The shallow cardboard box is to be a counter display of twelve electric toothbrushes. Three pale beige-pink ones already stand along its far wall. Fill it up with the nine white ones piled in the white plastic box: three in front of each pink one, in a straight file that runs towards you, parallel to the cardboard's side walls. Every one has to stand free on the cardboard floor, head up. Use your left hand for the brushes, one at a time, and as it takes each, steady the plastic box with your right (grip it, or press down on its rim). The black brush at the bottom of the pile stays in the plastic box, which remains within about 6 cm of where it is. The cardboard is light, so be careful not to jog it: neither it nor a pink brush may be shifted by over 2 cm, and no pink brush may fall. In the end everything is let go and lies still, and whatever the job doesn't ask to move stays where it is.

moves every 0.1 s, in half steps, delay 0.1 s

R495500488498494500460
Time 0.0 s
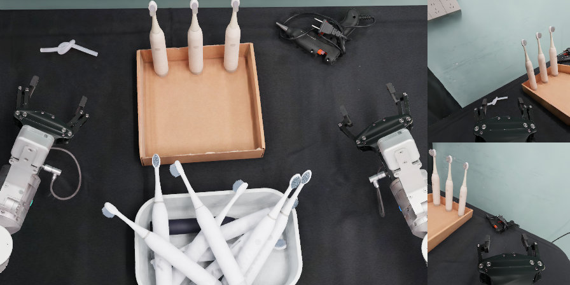C568 R557718358472511595589465530071e595689220 L439714362527510596590533471070e401689223

R489500479496488500460
R479502455490476501460
R472502436486466503461
R471500424486460503472
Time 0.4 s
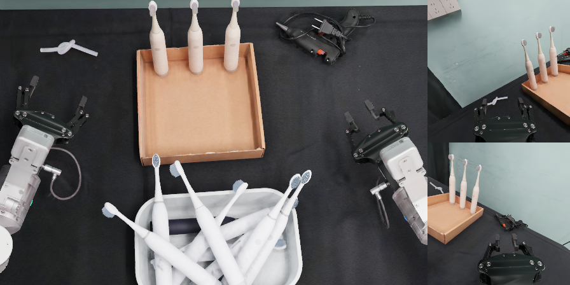C568 R552718351459515590584469544019e599686218 L439714362527510596590533471070e401689223

R467502420486458501489
R467502418484458501500
R467502416484456501500
R465502416484456501500
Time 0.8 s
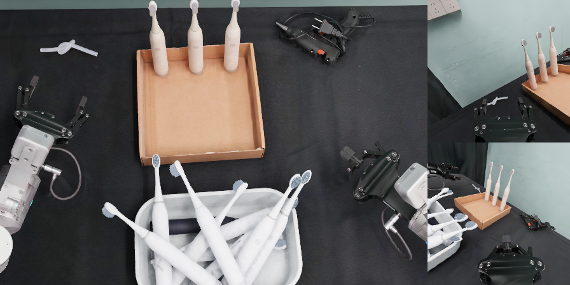C568 R544719334433523570566477571000e608679215 L439714362527510596590533471070e401689223

R465504418484458501500
R463500422484456503500
R465502424484456503500
R470504434484458501500
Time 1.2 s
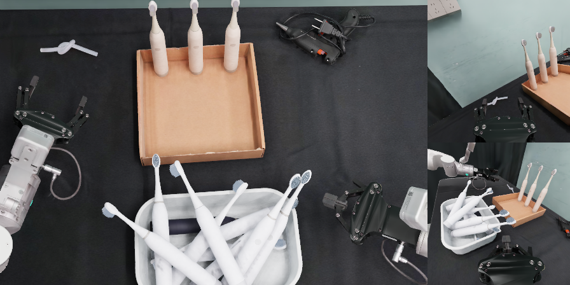C568 R536719316413528541539489591000e611674216 L439714362527510596590533471070e401689223

R470506438484458501500
R469506452488464503500
R468508464490472503500
R473508480492482502500
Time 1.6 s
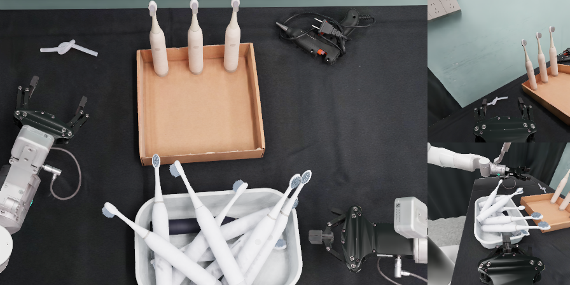C568 R530721303405530512512499599000e610675222 L439714362527510596590533471070e401689223

R480508493496492500500
R490504499e503492514
Re507490510
hold
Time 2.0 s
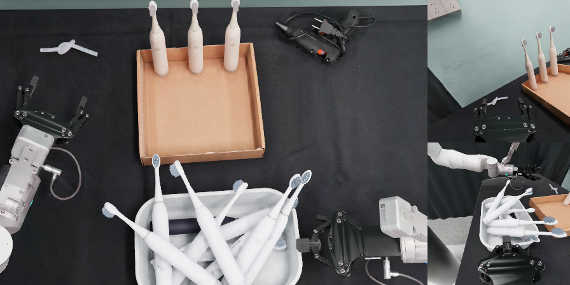C568 R526722301405530505506502600000e608676225 L439714362527510596590533471070e401689223

hold
hold
R500502500 L511498489494498494460
R498506500 L525494476485498489460
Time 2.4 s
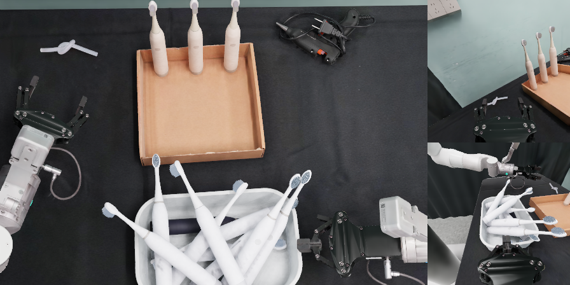C568 R526722301405530505506502600000e608675225 L439714362527511596590532471064e401689222

R496512502 L551486453473496480468
R492516504500498500500 L566480436462494472488
R492514502e497496516 L583472425458494467500
R494510500e503492514 L587472420456494463500
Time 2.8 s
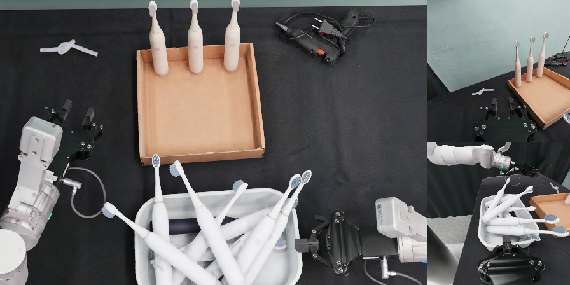C568 R525724301405530505505502600000e608676226 L449713351526530592595510470027e402691217

R502510500 L591468420456494463500
R504508502 L587468420456492463500
R502508502 L585472424455492461500
R500508500 L580480429453492461500
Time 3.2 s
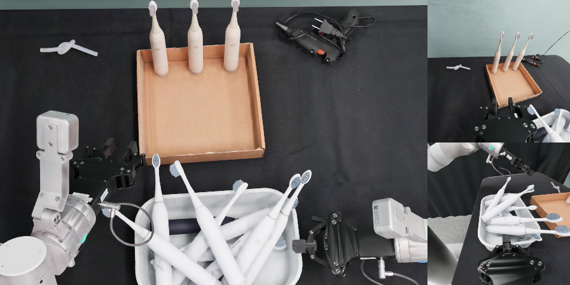C568 R525725301405530504505501600000e608675228 L467709334532553579595476478027e416697213

R498506500 L570496435449490459500
R500506500e505490510 L564506442449488455500e619508509
R500506498e507488510 L553514453451488459500e569500512
R504504500 L543526453452490463500
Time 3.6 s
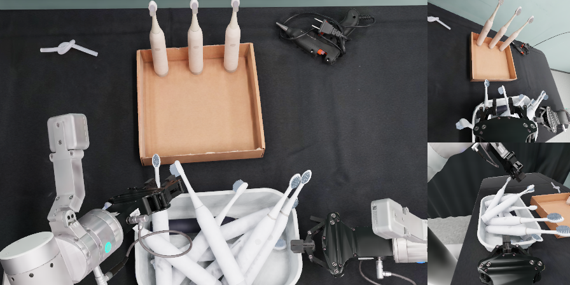C568 R524726301405529504505501600000e608675229 L481710321545568558584445499027e441702213

R504504500 L532520468464494472500
R504504500 L519512483479496483500e461502510
R502504500 L504506494492498495500e450504509
R502504500 L496506498
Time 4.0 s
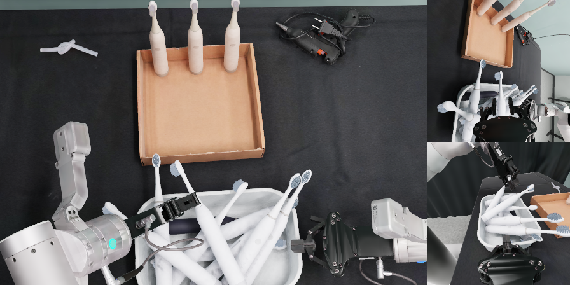C568 R525726302405530504505501600000e608674229 L486713315555570545573433516027e444702214

hold
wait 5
L504504504
L510510507498502498500
L517516513e463498520
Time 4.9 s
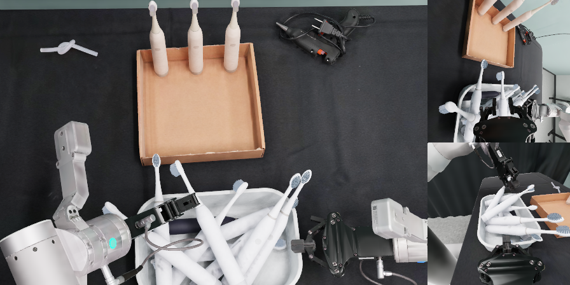C568 R525726302405530504505501600000e608674229 L487714315555571544573434516027e441702215

L523520517498504498500e451498525
L515528515
L515524515
L513516511e465496516
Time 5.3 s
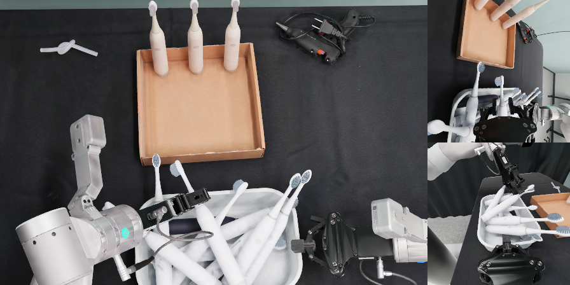C568 R525726302405530504505501600000e608674229 L491719318556571543573433516027e436701219

L512510507e451494517
L500510504500502502472
L500504500500502500472
L500500500500500500484
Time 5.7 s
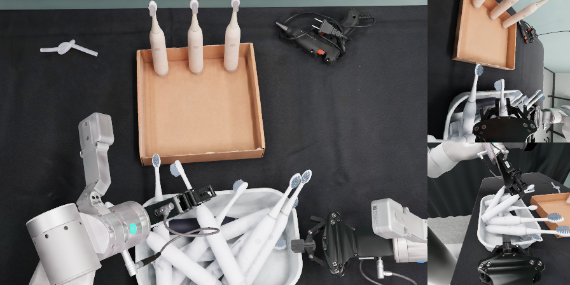C568 R525726302405530504505501600000e608674229 L492720320557571542572433516014e430701221

L500500500500500500488
L500500500500500500488
L500500500500500500488
L500488500
L500476500
L502452500e468490526
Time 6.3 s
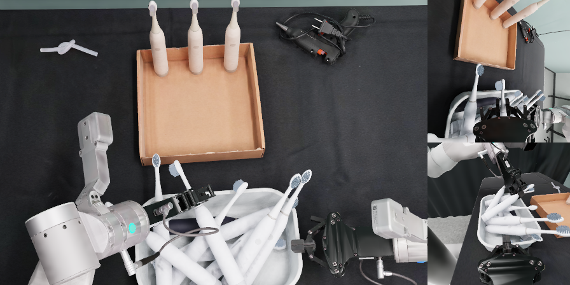C568 R525726302405530504505501600000e608674229 L492720319556571542573433516013e430700222

L502436502e454484539
L496442504
L500450504
L502470502e473488522
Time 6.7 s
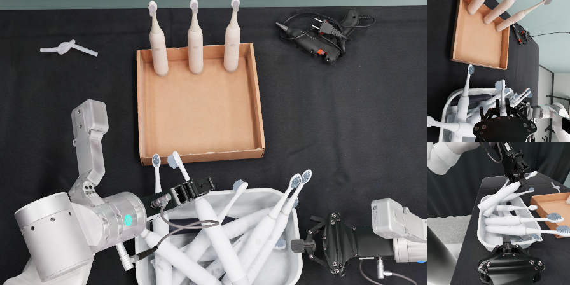C568 R525726302405530504505501600000e608674229 L492709319557571542572433517013e424698227

L502486502e475490514
hold
hold
hold
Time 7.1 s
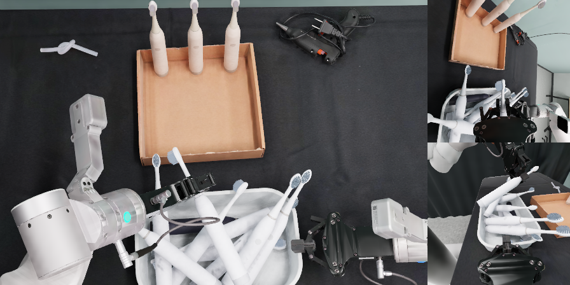C568 R525726302405530504505501600000e608674229 L492707319557571542572433516013e421697230

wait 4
L497492514506500504490
L494486526510500505490
L487470553521500511490e464476540
L481460573531500516490e459468551
L472452590537500522490
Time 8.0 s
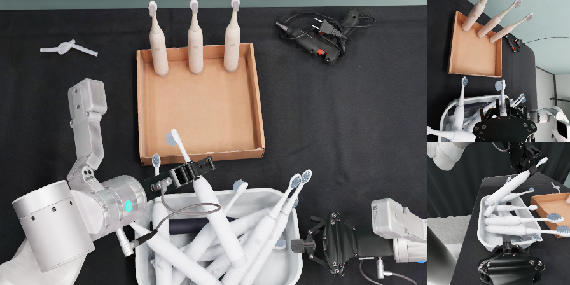C568 R525726302405530504505501600000e608674229 L491702327553568550575435508013e419695234

L476450592537500522490
L488456591539500522490
L500464588541500521490
L525490581544502525490
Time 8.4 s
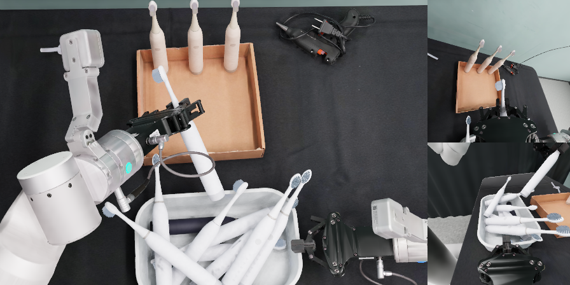C568 R525726302405530504505501600000e608674229 L487692346543557570585448491013e417690243

L545508577548500527490
L565524570548502527490
L572530568548502529490
L566536562546502527490
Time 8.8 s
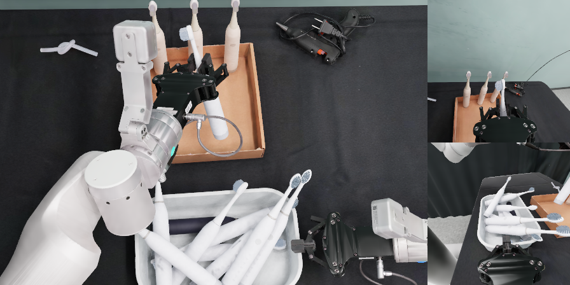C568 R525726302405530504505501600000e608674229 L496692363533535588593472476013e420687249

L562540558542502525490
L541548550531500520490
L529548540523502515490
L514538527515500511490
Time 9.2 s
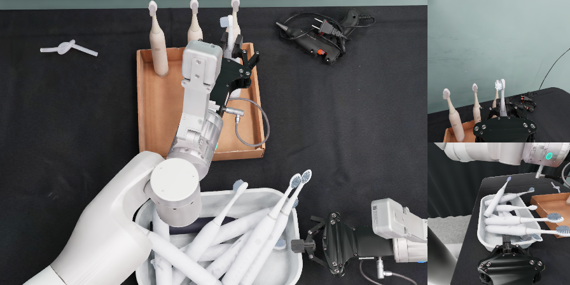C568 R525726302405530504505501600000e608674229 L506699375530513594595494470013e429686255

L507528516508498507490
L504512508
L502506502
hold
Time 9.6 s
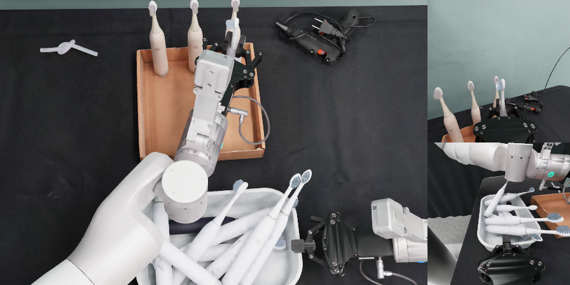C568 R525726302405530504505501600000e608674229 L507704378529509595596500471013e434685257

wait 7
L502506500498500500490
L504510500
L504514500498500502490
L504516498496502502490
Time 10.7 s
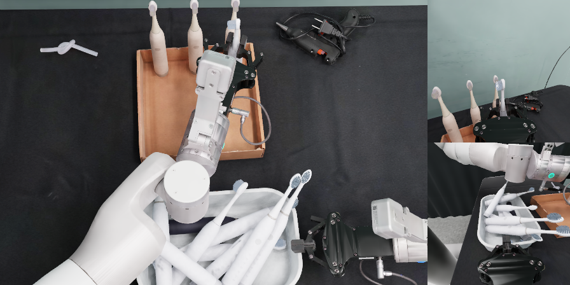C568 R525726302405530504505501600000e608674229 L508705378529510595596500471013e434685257

L504510498
L500510500
L500512500
L500514500
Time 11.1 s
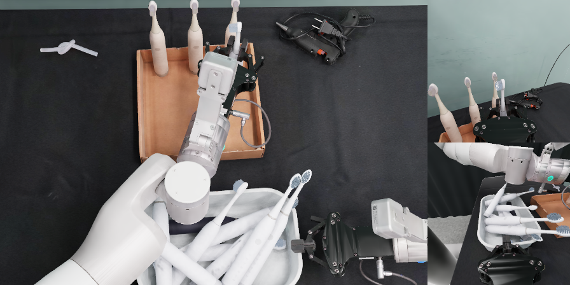C568 R525726302405530504505501600000e608674229 L508707378530511595595500470013e435685257

L502514500
L500514498
L500500500
L500500500500500500490
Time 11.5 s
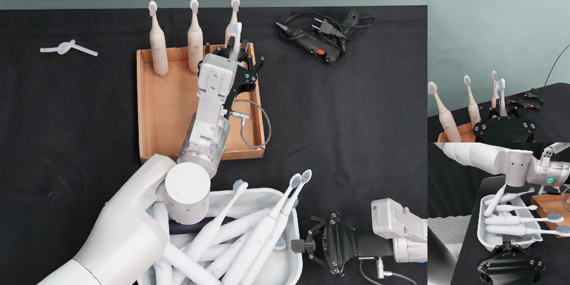C568 R525726302405530504505501600000e608674229 L508708378530511595595500470013e435685257

hold
hold
hold
hold
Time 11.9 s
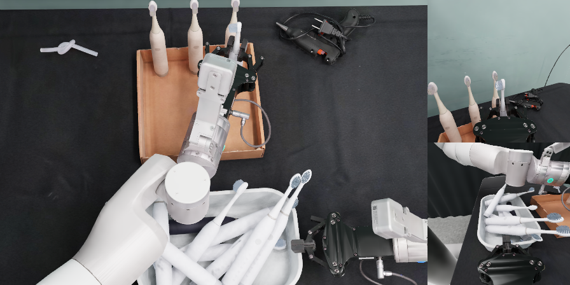C568 R525726302405530504505501600000e608674229 L508707378530510595595500470013e435685257

L500502498500500500515
L500502500500500500515
L500502500500500500512
hold
hold
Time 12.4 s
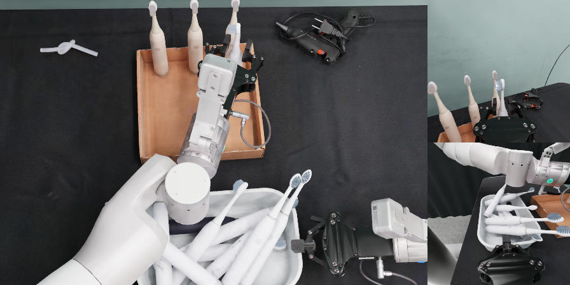C568 R525726302405530504505501600000e608674229 L508708378530510595595500470026e435685257

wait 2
L497496490
L495492482
L490490463494504502500
L487488445488506505500
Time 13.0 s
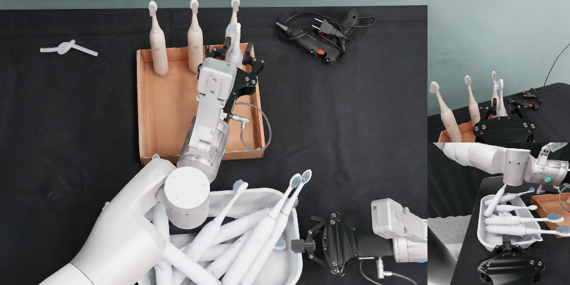C568 R525726302405530504505501600000e608674229 L508707375530511595595500470026e432686256

L491490426476512507500
L497496416467518510500
L496494412465522510500
L496496410461522512500
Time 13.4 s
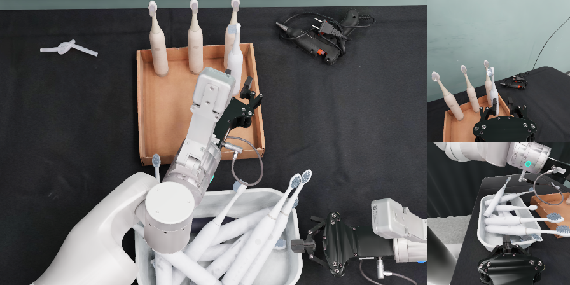C568 R525726302405530504505501600000e608674229 L507707359538532586592499460026e421686252

L498498410459522515500
L500492412461524514500
L499492414461524512500
L497492416461522512500e503492512
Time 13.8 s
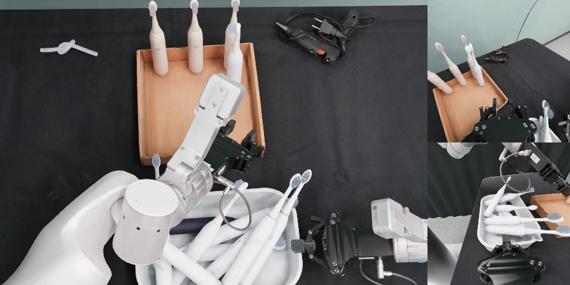C568 R525726302405530504505501600000e608674229 L508709339547562563583493445026e414684251

L499494416461522514500
L505494416461524514500
L509504421461524512512e484440557
L502516434463522516512
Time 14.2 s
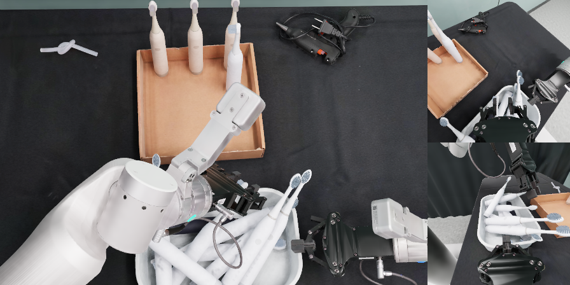C568 R525726302405530504505501600000e608674229 L509710318549582531574481435028e416680256

L495528448465520518508
L503530452467520516500e498408564
L496524474479514513500e501424550
L494516492489508511500
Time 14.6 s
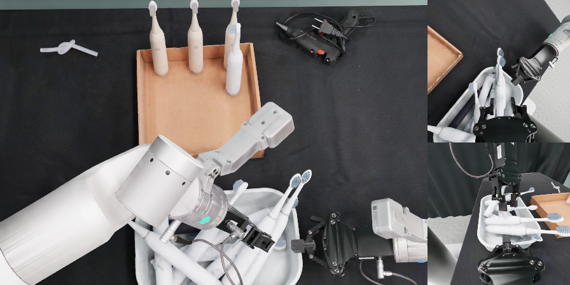C568 R525726302405530504505501600000e608674229 L511716305543590500566469431038e414665268

L498506496494504504500
Le501486508
Le498488504
L496500504
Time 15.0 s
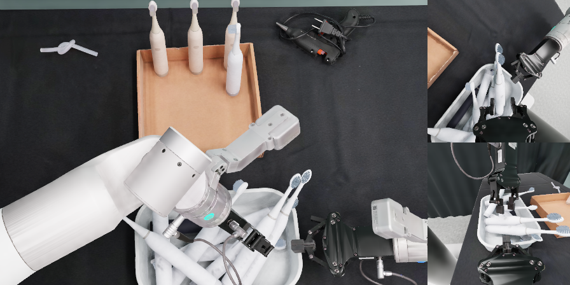C568 R525726302405530504505501600000e608674229 L511717304540591495565468431038e414660271

L496500502
hold
hold
hold
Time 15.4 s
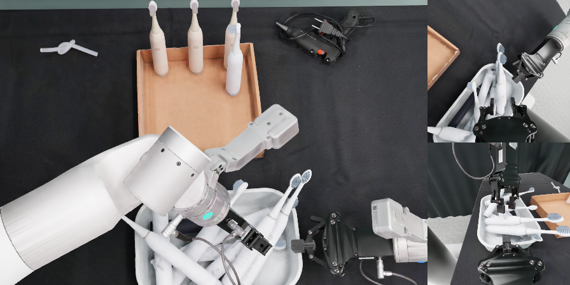C568 R525726302405530504505501600000e608674229 L510717304540592496565469431038e414660271

hold
L504506500
L506512500
L512522497498498502500e509482511
L516528497e511476517
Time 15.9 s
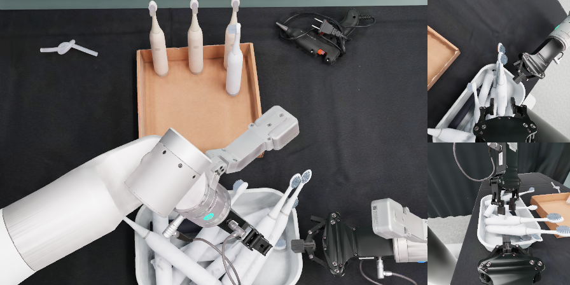C568 R525726302405530504505501600000e608674229 L511719304540592496565469431038e415660271

L510528501
L510528501
L512522497e511484511
L510516495e507472514
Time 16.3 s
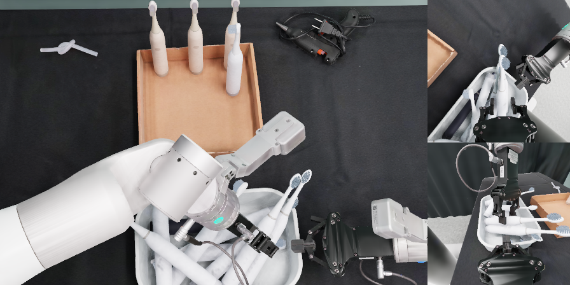C568 R525726302405530504505501600000e608674229 L514724304539592496566469431038e417658273

L500506504502500504472
L500502502502500502472
L502500498500500500481
L502500498500500500487
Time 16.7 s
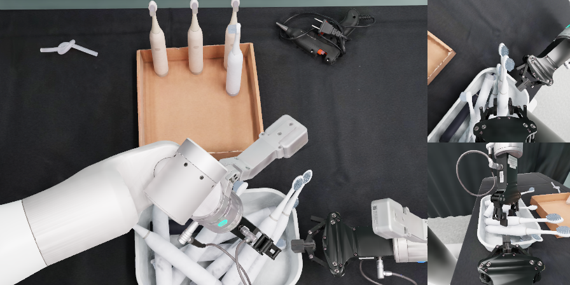C568 R525726302405530504505501600000e608674229 L514726304538592497566470431024e417655275

L502502498500500500487
L502500498500502500487
L502488498
L500474498
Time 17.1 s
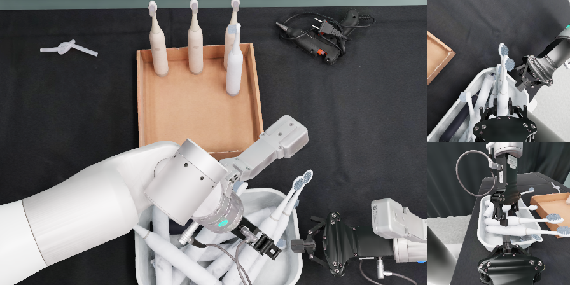C568 R525726302405530504505501600000e608674229 L514725304538592497566470431024e417654275

L502450500
L500432502e491432517
L500432504e491426517
L497440508
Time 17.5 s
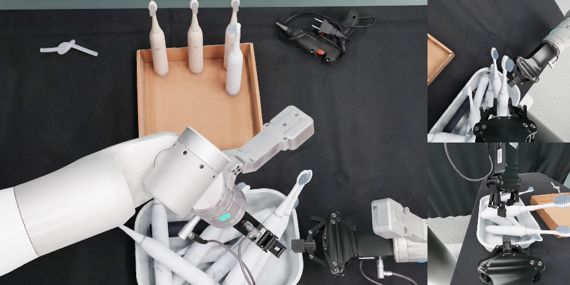C568 R525726302405530504505501600000e608674229 L515715303539592495566469431024e416647277

L496468506
L498490504
hold
hold
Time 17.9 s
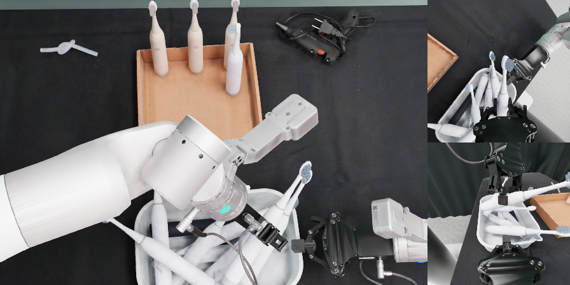C568 R525726302405530504505501600000e608674229 L515710304538592496566470431024e416641278

hold
L493496514504496500490
L488490527508494498490
L476478558516488495490
L469468578522482495490e467476490
L462462593528478494490e465474488
